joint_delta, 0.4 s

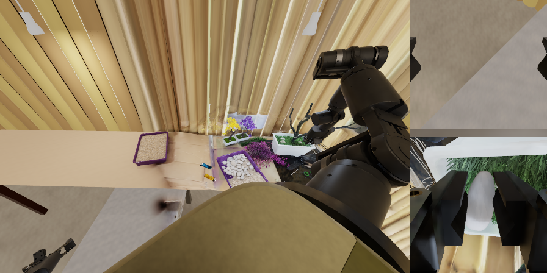R joints 20 39 -116 -79 -21 3 17, 246 -967 159, 15 -45 -88, 76 62 -18, 18. L joints -80 -90 104 -100 19 45 -21, 592 426 7, 73 4 -69, 3 -100 -2, 77. Torso joints 247. Base. Head -34 41. Camera 103 -34 795, 61 -43 -67, -58 -82 0

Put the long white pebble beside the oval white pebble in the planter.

R443475552555490487500495 E500500
